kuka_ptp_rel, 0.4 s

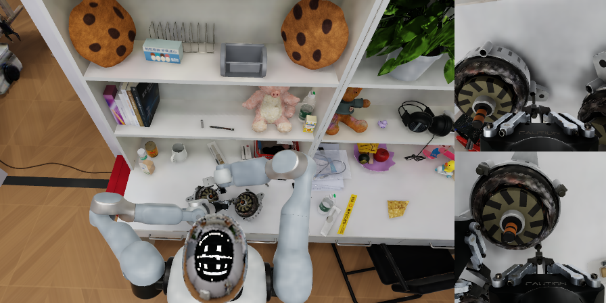R joints 42 85 -107 91 63 -33 -17, 502 39 87, 26 11 -96, 91 30 28, 10. L joints 2 -46 76 -116 67 10 39, 439 -21 70, 55 -48 -68, 19 87 -46, 13. Camera -143 -26 1368, 57 2 -82, 5 -100 1

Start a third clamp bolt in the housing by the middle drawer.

R: PTP_REL {A1 -1.54, A2 1.04, A3 -0.06, A4 -1.57, A5 -0.08, A6 0.04, A7 0.38}
R: GRIP(0.0)
L: PTP_REL {A1 -0.02, A2 0.31, A3 0.06, A4 -0.55, A5 -0.24, A6 -0.34, A7 -0.28}
L: GRIP(0.0)
